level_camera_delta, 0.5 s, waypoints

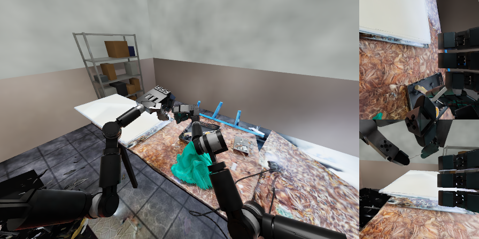R -32 352 608, -98 16 8, -17 -67 -73, 35, tips -113 -66 130, -104 -106 130, -81 -125 130, -56 -142 122. L -69 364 595, 12 97 23, 0 -23 97, 27, tips -111 67 130, -106 107 116, -77 120 120, -53 137 115. Base. Camera 600, 0 55 83, 100 0 0

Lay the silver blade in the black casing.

R470506496500500501499t500500500i501501500m501501500r500501500 L500500500500500500499t500501499i500500500m500500500r500500500
